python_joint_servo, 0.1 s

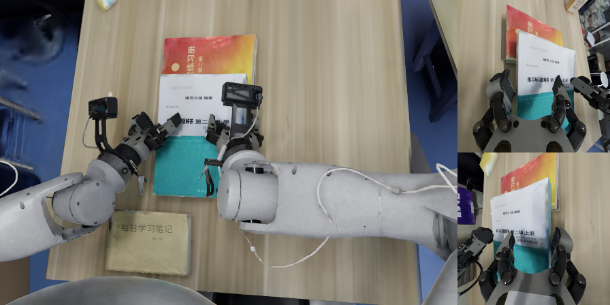R joints -26 -58 -13 -105 45 43 -40, 419 -1 98, 72 32 -61, 0 -88 -47, 77. L joints 49 -36 -9 -110 -10 28 20, 424 144 107, 78 -35 -53, -7 -88 47, 79. Camera 174 -192 851, 22 24 -94, 3 -97 -24
right.servo_j([-0.457, -1.015, -0.234, -1.839, 0.780, 0.748, -0.691])
right.gripper.move(0.077)
left.servo_j([0.863, -0.623, -0.156, -1.911, -0.173, 0.489, 0.343])
left.gripper.move(0.079)

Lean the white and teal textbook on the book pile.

right.servo_j([-0.465, -1.066, -0.253, -1.777, 0.748, 0.695, -0.681])
right.gripper.move(0.075)
left.servo_j([0.882, -0.647, -0.149, -1.859, -0.166, 0.429, 0.358])
left.gripper.move(0.077)
